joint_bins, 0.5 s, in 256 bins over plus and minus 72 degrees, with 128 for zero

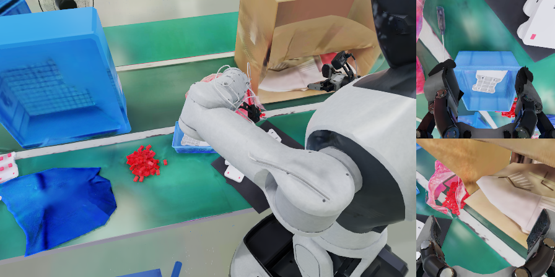R joints -119 -81 123 -126 -60 -34 22, 358 -348 215, 94 24 -24, 25 -97 -1, 120. L joints -5 -85 29 -67 46 -53 -33, 446 33 88, 5 2 -100, -77 64 -2, 77. Camera -57 514 976, 46 -37 -81, -62 -79 0

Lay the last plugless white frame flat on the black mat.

128 128 128 128 128 128 128 255 122 129 144 140 176 126 187 163
